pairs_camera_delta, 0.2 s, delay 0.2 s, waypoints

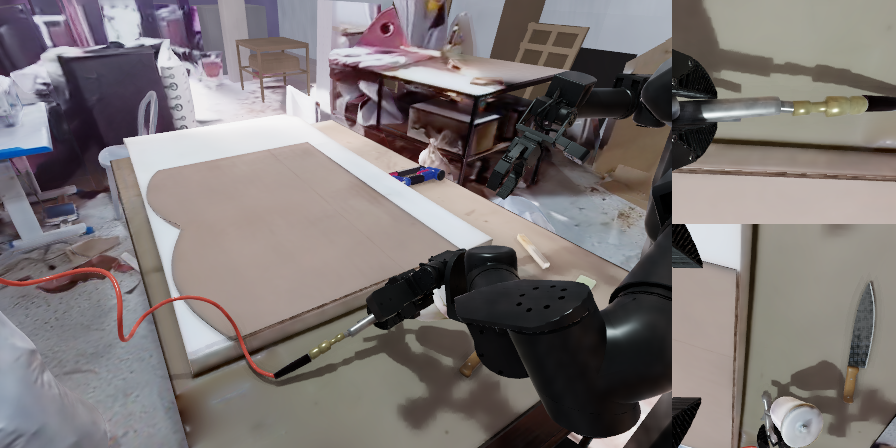R 402 -68 987, -50 84 22, -56 -12 -82, 105. L 92 204 858, -40 51 76, -48 -82 30, 21. Camera 716, 0 -85 -53

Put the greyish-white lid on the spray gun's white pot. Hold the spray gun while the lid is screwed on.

R: position x=+7 y=-14 z=+12 rotation rx=+0.6 ry=-0.3 rz=+0.0 grip=-1 | L: position x=-52 y=+36 z=-45 rotation rx=+16.0 ry=-3.9 rz=+7.5 grip=-21
